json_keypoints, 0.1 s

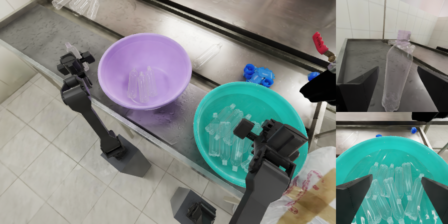R 358 -232 290, 77 0 -64, 0 -100 0, 86. L 247 749 145, 46 88 -12, 89 -44 12, 69. Camera 21 -53 840, 34 23 -91, 59 -81 1
{"right": {"points": [265.6, -232.7, 366.5, 358.1, -179.4, 290.3, 358.5, -285.3, 290.3]}, "left": {"points": [192.4, 643.2, 159.8, 287.0, 729.0, 150.6, 207.7, 768.7, 140.0]}}

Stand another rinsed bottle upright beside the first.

{"right": {"points": [265.6, -232.7, 366.6, 358.1, -179.4, 290.4, 358.5, -285.3, 290.4]}, "left": {"points": [176.5, 610.5, 196.4, 271.2, 695.0, 179.6, 192.3, 732.1, 159.6]}}
